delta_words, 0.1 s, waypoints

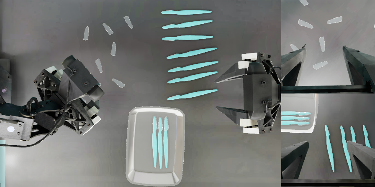R 157 644 8, -68 73 -1, -2 0 100, 47. L -139 708 19, 32 90 29, 66 1 -75, 49. Camera 870, -2 100 1, 100 2 0

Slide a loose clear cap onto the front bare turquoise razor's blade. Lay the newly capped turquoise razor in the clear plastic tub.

R left 8 down 17 away 2 ccw 1 tipright 3 close 2 L right 7 down 4 away 6 tipnear 3 ccw 10 tipleft 3 close 3
